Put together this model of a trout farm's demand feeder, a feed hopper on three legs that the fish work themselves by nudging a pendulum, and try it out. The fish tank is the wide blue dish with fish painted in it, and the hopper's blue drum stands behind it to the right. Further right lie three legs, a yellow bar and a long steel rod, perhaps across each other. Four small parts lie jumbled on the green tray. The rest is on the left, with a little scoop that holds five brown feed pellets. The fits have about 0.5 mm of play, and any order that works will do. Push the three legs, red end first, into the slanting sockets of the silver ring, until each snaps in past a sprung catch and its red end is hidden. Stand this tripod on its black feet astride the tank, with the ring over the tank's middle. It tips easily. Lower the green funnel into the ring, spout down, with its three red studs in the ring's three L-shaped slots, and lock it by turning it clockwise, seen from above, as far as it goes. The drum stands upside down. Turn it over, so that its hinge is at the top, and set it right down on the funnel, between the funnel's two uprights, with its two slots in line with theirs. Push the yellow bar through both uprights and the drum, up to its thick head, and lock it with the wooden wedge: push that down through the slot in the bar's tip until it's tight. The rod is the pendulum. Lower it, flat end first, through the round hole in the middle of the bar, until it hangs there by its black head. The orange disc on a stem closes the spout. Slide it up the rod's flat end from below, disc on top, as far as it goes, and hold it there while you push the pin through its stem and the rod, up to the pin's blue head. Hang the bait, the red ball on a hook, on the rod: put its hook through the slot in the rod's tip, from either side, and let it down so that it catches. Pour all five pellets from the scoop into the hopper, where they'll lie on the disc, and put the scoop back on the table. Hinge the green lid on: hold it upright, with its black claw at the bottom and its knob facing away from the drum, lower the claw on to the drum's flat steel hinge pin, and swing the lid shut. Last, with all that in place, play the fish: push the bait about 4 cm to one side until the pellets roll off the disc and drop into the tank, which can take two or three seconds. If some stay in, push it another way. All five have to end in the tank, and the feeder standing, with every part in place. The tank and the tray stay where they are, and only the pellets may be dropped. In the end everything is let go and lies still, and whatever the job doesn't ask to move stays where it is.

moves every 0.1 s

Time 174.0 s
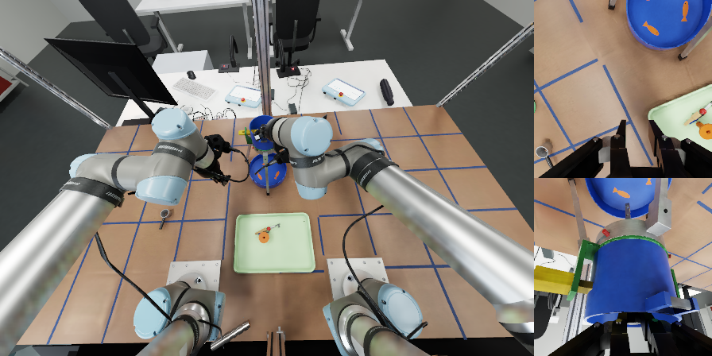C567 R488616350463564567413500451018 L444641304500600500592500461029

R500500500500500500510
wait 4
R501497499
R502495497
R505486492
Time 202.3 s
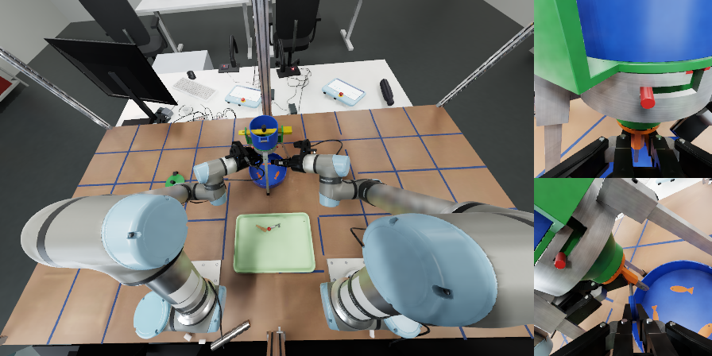C567 R495663340421550536561568540008 L489659351577536552556500417018

R497500505
R498500504
R499500502
hold
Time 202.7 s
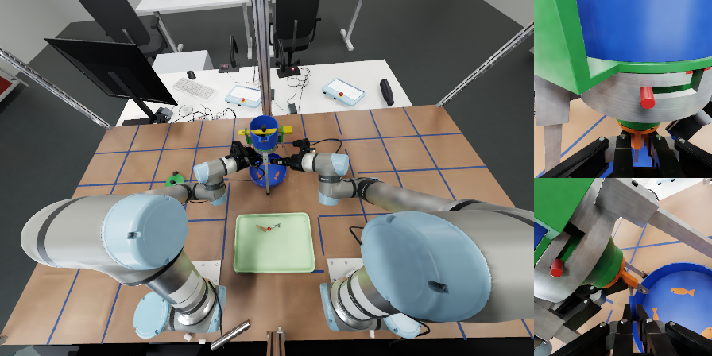C567 R494663341421550536561568540008 L489659351577536552556500417018

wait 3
R499500501
hold
R498500503
R497500505
R496500506
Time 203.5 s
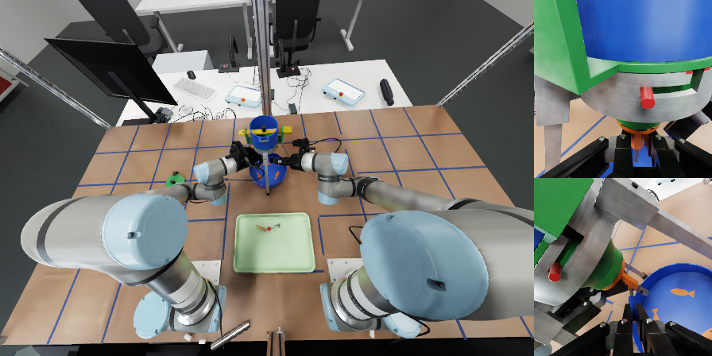C567 R493663342421550536561568540008 L489659351577536552556500417018

R495500508
R495500507
R496500507
R497500505
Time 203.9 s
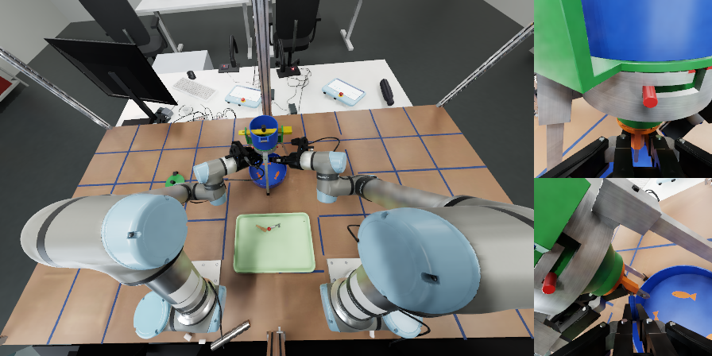C567 R492663343421550536561568539008 L489659351577536552556500417018

R498500504
R499500503
hold
hold
